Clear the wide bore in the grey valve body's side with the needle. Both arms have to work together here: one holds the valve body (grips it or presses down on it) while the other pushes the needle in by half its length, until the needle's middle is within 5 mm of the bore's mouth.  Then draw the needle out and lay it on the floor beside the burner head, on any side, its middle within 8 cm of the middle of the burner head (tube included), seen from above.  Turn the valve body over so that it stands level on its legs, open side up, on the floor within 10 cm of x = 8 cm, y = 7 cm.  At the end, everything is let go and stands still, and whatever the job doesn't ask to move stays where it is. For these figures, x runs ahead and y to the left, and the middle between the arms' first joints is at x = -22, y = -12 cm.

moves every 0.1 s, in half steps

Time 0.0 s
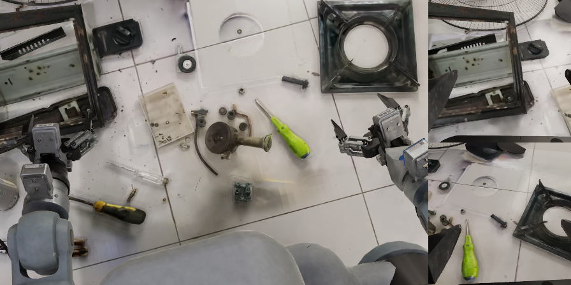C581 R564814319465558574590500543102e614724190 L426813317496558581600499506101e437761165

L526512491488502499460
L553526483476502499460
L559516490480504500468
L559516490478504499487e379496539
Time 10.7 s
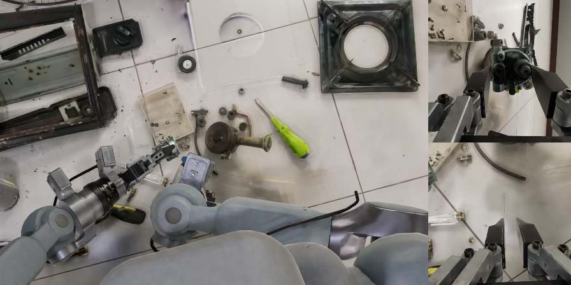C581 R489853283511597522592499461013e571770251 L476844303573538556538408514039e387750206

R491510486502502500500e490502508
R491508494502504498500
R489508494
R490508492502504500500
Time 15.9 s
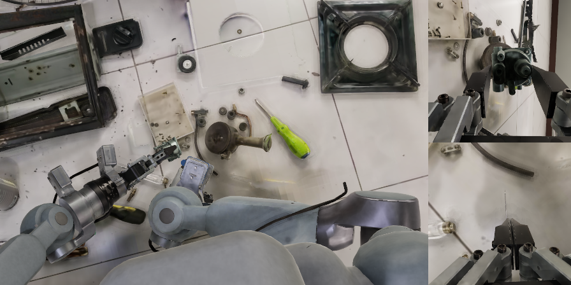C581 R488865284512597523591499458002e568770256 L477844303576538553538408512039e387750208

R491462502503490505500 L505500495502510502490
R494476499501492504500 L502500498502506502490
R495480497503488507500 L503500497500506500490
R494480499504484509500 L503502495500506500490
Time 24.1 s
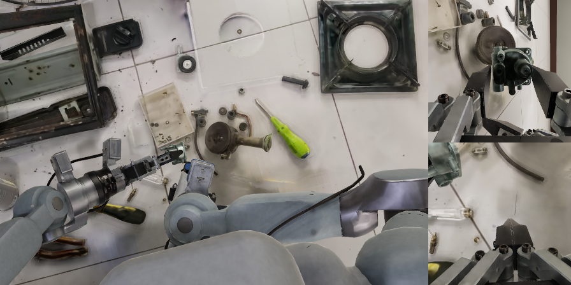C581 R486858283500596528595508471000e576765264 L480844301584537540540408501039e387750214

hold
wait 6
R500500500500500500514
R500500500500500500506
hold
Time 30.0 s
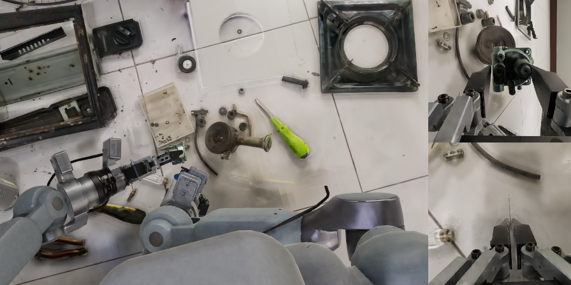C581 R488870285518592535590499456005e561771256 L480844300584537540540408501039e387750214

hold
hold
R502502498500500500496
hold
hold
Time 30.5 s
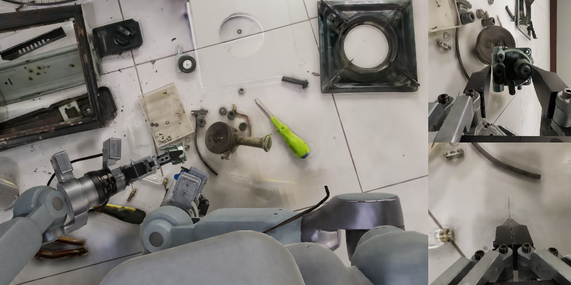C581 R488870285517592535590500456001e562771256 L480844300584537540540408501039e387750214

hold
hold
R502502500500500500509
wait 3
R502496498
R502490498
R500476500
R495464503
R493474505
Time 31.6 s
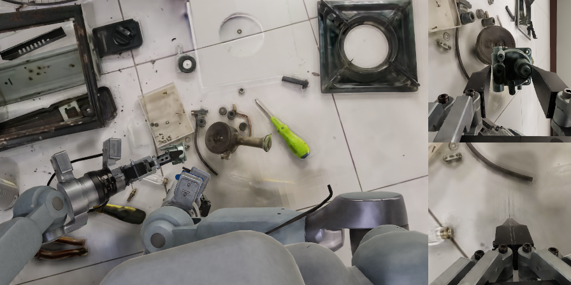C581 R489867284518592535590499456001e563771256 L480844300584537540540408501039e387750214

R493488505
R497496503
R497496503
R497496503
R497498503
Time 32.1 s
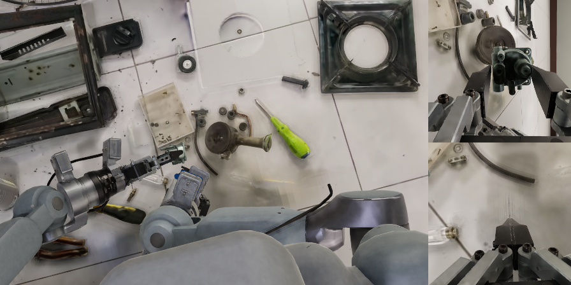C581 R488866285518592535590499456001e563770256 L480844300584537540540408501039e387750215

hold
hold
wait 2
R497492497502494502500 L502500500500504500490
R493484494503490505500 L502500498
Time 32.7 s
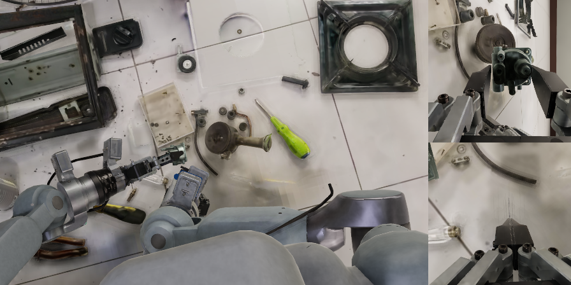C581 R488865285516592536591500458001e564770257 L481844300584537538540408501039e387750215

R488472491504482511500 L500500500498508502490
R480466488503476513500 L501500496497512503490
R481462484503476513500 L502498502499512504490
R477460483505476515500e544490493 L504498501500512502490
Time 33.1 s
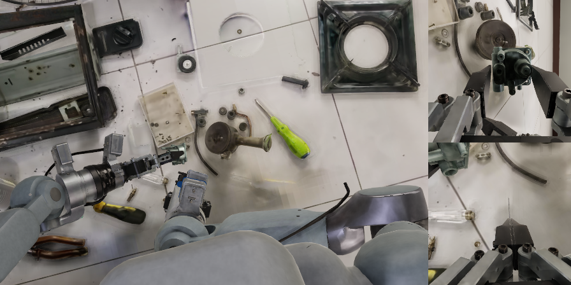C581 R485859283504592540595508471001e571768258 L481844300586539533542409500039e386749218

R481460486505476515500e547488492 L505500497498512502490
R482462480503476513500 L500502498497512503490
R481462484505476513500 L500500498499512504490
R483466486503478513500 L502500498500510502490
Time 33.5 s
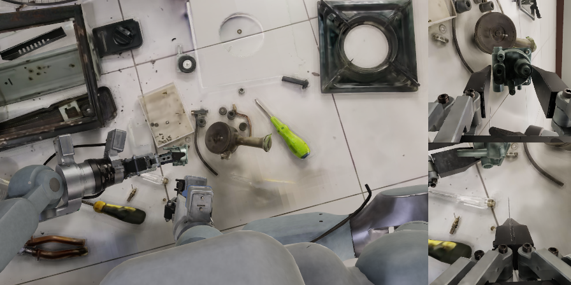C581 R481851280488590543598518489001e580766258 L481844299587541525543410497039e386749221

R490476492502486509500 L502500498498508502490
R491480504503490507500 Le493490521
R492486509501492504500 Le492488519
R495490513502494502500e511496496 L496502499
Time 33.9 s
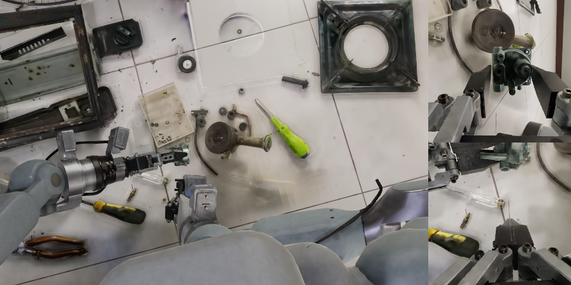C581 R479847281480588543597523499001e584763260 L482843299588542522543410497039e386747225

R496492511e508498493 L494502499
R502498511 L496500501
R501500513
R500498518
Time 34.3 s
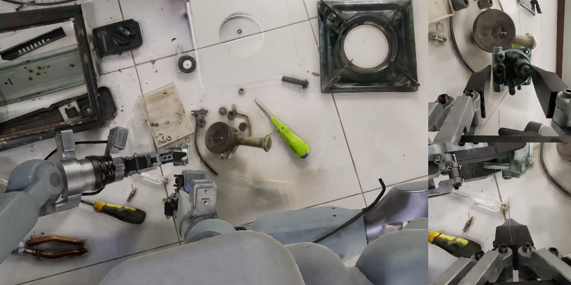C581 R479847283479588543597524499001e584763260 L482843299588542522544410497039e386747225

R501498513
R503500507 Le496492511
Le496492511
hold
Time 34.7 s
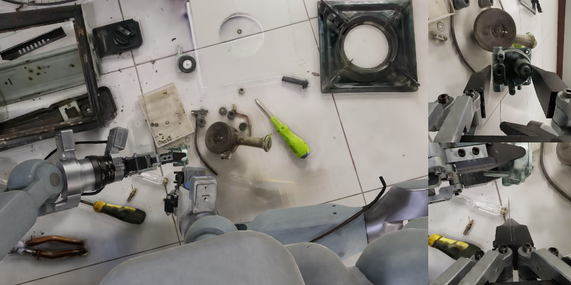C581 R479846284479588543597524499001e585763260 L482844299588542522544410497039e385746226

hold
hold
hold
hold
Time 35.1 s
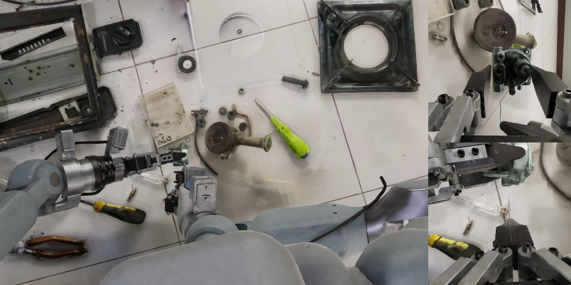C581 R479846284479588543597524499001e585763260 L482844299588542522544410497039e385746226

hold
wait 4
R497500503
R497500505
R495500513
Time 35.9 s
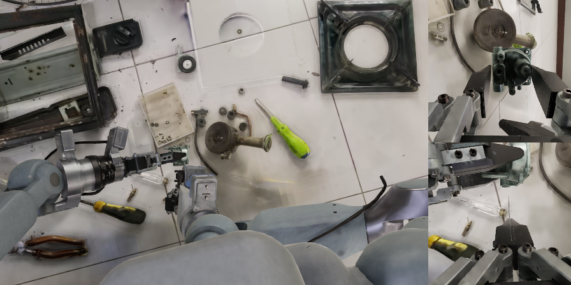C581 R479847285479588543597523499001e585763261 L482844299588542522544410497039e385746226

R494498517
R496498520
R496498518
R497498512
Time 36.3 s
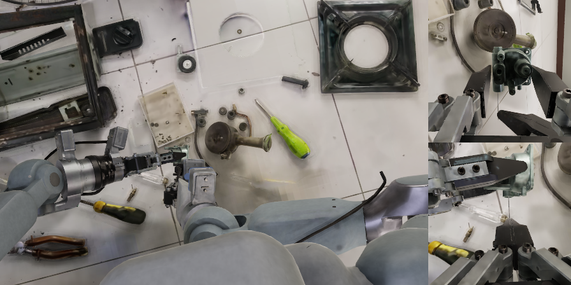C581 R478847288479588543597524499001e584762262 L482844299588542522544410497039e385746226

R499498512
R499498512
R499498514
R499498514
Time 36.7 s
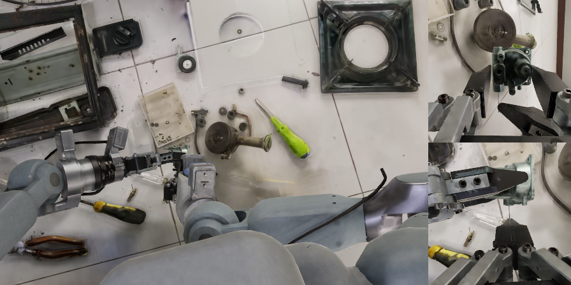C581 R478846290479588543597524499001e584762263 L482844299588542522544410497039e385746226

R499500514
R499498512
R501498506
hold
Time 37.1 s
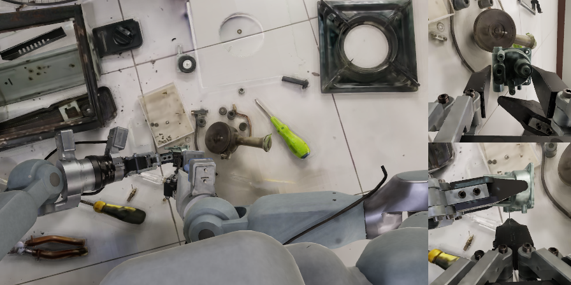C581 R478846292479588543597523499001e584762263 L482844299588542522544410497039e385746226

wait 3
R499500496
R498500489
R498500479
R499502467
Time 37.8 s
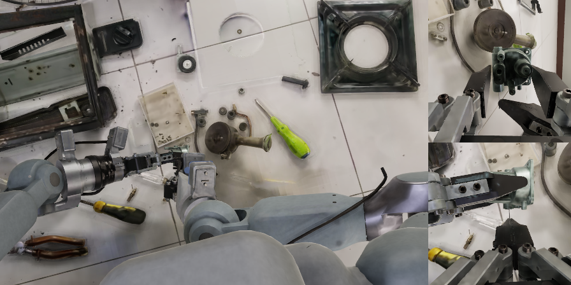C581 R478846291479588543597524499001e584762263 L482844299588542522544410497039e385746226

R500502463
R502504464
R518508473500490498500
R532512482501480494500 Le496492511
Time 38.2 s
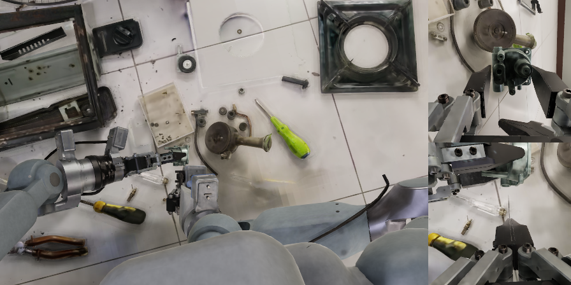C581 R481848284478588542597523504001e587761261 L482843299588542522544410497039e385746227

R548516496502472490500 Le495492513
R546516504502470492500e548468513
R552516507502470492500e549464511 L496498499502498498490
R552516505502470492500 L493496496505496497490
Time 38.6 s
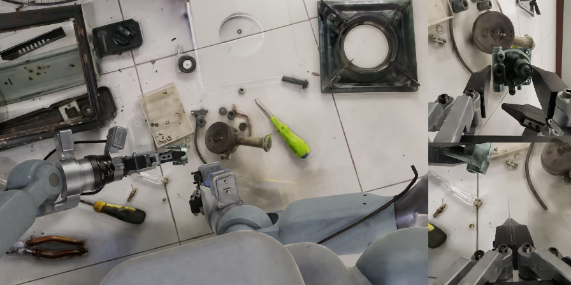C581 R491851285474589538595517526001e596754265 L481843300588541523543410496039e384745227

R552516507504470491500 L485494493509496498490
R552516507504468491500 L484488490511496496490
R552518505502468492500 L482484490511496496490
R554518508502470490500 L482486490509496496490
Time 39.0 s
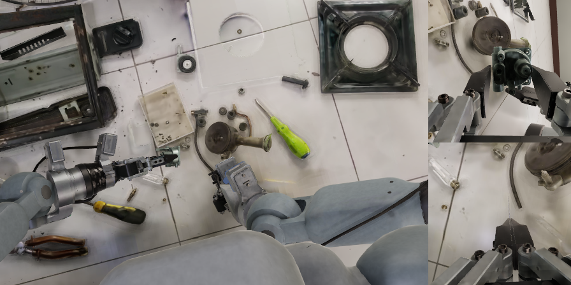C581 R501854286471590533588510547001e604746269 L477841298588537529541409490039e382744223

R554518506504470491500e531466507 L484486490509496496490
R554518506504470491500e530466504 L483486492511496496490
R558522504502470490500 L484486490511496496490
R554520508502470490500 L484488490511494496490
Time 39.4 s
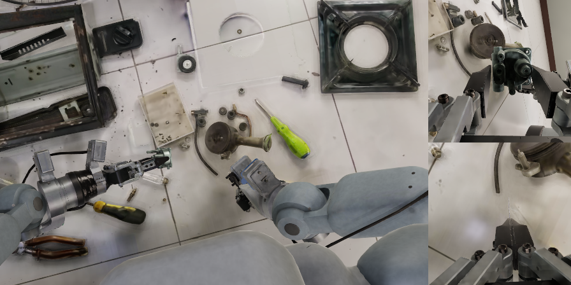C581 R511858287470591529575504566001e609739271 L473838297588532535539409484039e381743220

R551522509502470490500 L484486490511494496490
R543522509502470490500 L484486490510496494490
R523530515502482492500 L483486492511496494490
R502534519500494498500 L479490491511496496490
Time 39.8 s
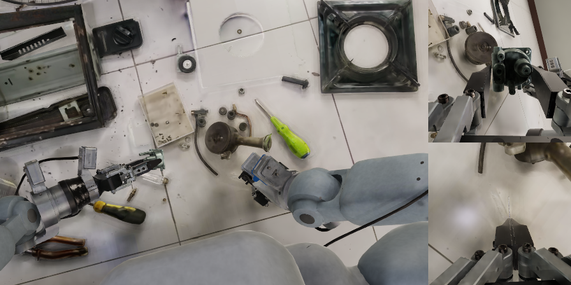C581 R517863290470592525563500577001e610736274 L470834296588526540536409478039e380742216

R486534517 L480492489509496498490
R486528515 L483492494509496498490
R487520512e485520495 L489492496507496497490
R492516509e489516494 L487494493507496497490
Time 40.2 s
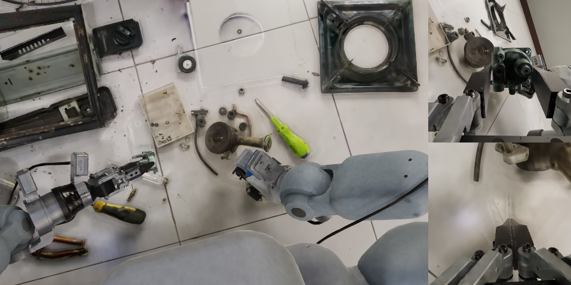C581 R514868293470592525563500578001e607739275 L467832294587521544535410473039e379742214

R495516503 L485492493507496497490
R496514499 L487494495506496499490
R498508500500500500514 L488494497507496497490
R498504498500500500512 L488492497505498497490
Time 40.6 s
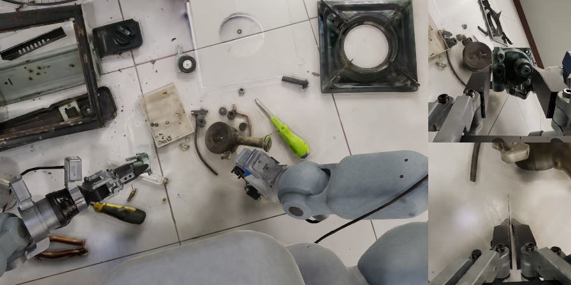C581 R514870293470592525563500578008e606741275 L464831293587518546534411470039e379741212

R498502498500500500508 L489494496505496497490
L490492498505496497490
L495500497
hold
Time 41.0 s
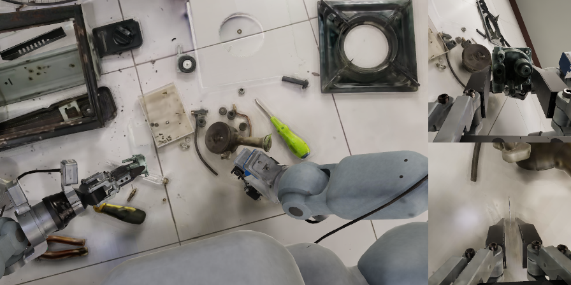C581 R514870293470592525563500578012e606741275 L463830293586516548534411468039e379741211

hold
hold
hold
hold
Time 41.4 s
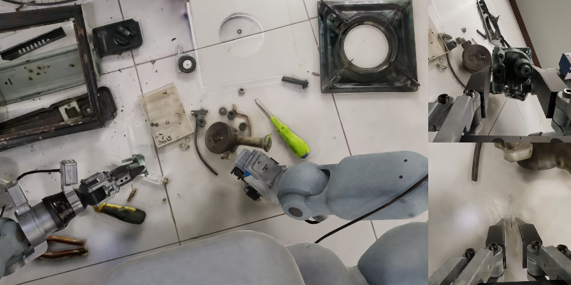C581 R514870293470592524563500578012e606741274 L463830293586516548534411469039e379741211

hold
hold
hold
R505482497503494503500
R508464493507488508500
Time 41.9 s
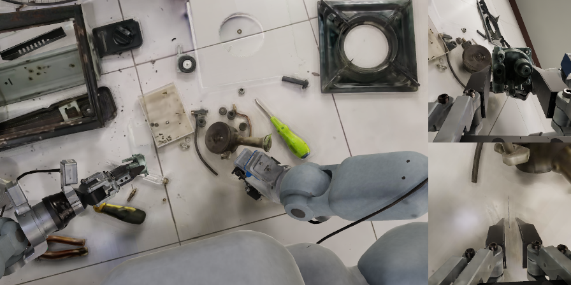C581 R515868293468591526561499579012e607739274 L463830293586516548534411469039e379741211

R507444487512480513500
R499428487515474517500
R480436488512474519500
R462450494513474517500
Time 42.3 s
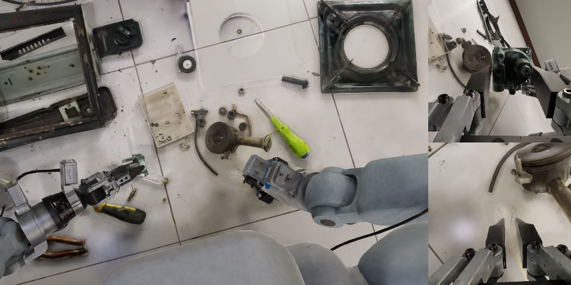C581 R512855292453583528546496589012e614731274 L463830293586516548534411469039e379741211

R449458499515472517500
R446462503515472517500e502498498
R448466503515474517540e500502498
R450468505515476517540
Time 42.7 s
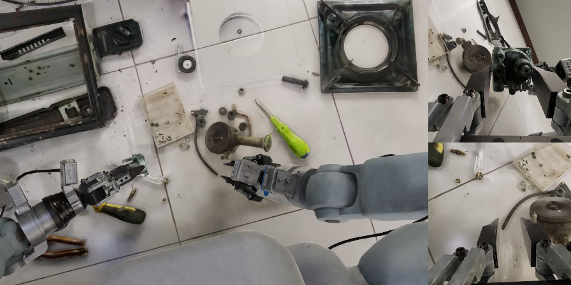C581 R501847292437573526528491595033e614730275 L463830293586516548534411469039e379741211

R448468505515474517537
R443464506515472517518
R447466507515472517507
R447468507515474517500
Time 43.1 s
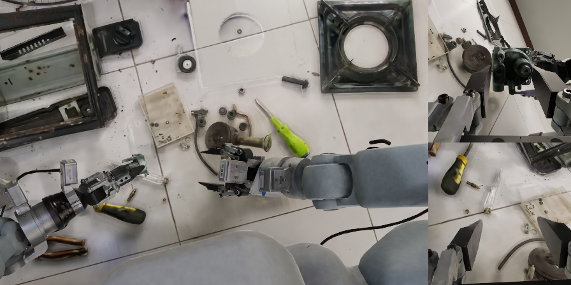C581 R489839293423560519511482598060e612731278 L463830293586516548534411469039e379741211

R447470507515474516500
R446468505515472516500
R447466507517472518500e481514510
R449468509517474518500e479516510
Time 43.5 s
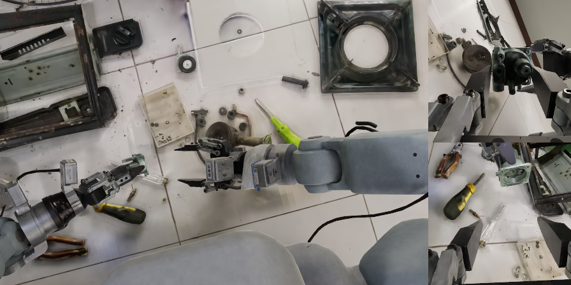C581 R477832293413548509494471596060e608733281 L463830293586516548534411469039e379741211

R449470509515476516500
R447466509515474516500
R469480512510484510500
R494498511
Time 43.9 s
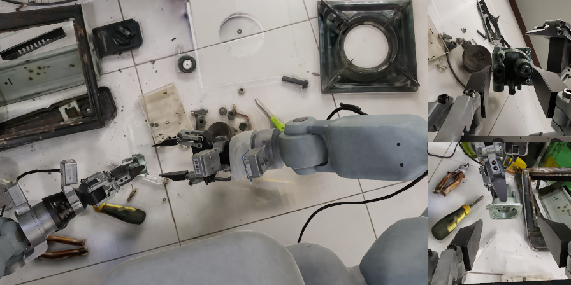C581 R469827294408539500484462591060e603735284 L463830293586516548534411469039e379741211

R504504501
hold
hold
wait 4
R488508499500502502500
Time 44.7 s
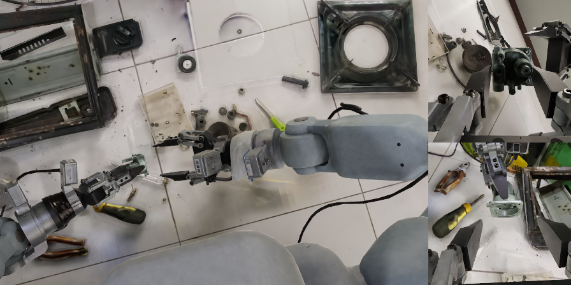C581 R469827294408539500484463591060e603735284 L463830293586516548534411469039e379741211

R478514497
R475516494497502503500
R482514498
R486512499
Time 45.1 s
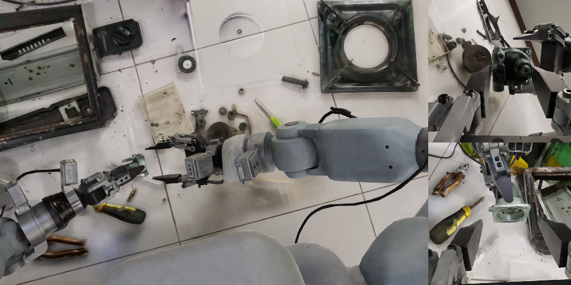C581 R465830293407538500485463592060e600739284 L463830293586516548534411469039e379741211

R485508501
R484506501
R485506503
R485506503
